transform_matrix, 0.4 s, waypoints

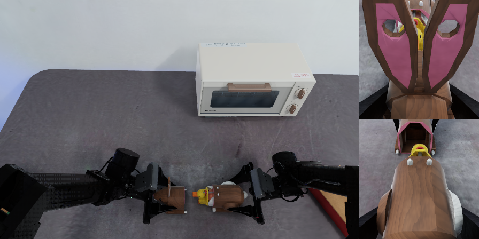R 274 -159 27, 2 87 -49, 100 -2 0, 74. L 271 8 31, -3 -86 -52, -100 3 2, 62. Camera 3 -5 739, 62 -1 -79, -1 -100 1
right matrix: 0.012 1.000 0.020 0.274 0.494 -0.023 0.869 -0.159 0.869 -0.001 -0.494 0.027; gripper: 0.074
left matrix: 0.004 -0.999 -0.034 0.271 -0.516 0.027 -0.856 0.008 0.856 0.021 -0.516 0.031; gripper: 0.062

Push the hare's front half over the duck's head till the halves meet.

right matrix: 0.014 1.000 0.021 0.274 0.494 -0.025 0.869 -0.159 0.869 -0.002 -0.494 0.027; gripper: 0.034
left matrix: -0.021 -1.000 -0.019 0.277 -0.488 0.027 -0.872 -0.018 0.872 -0.010 -0.489 0.029; gripper: 0.020
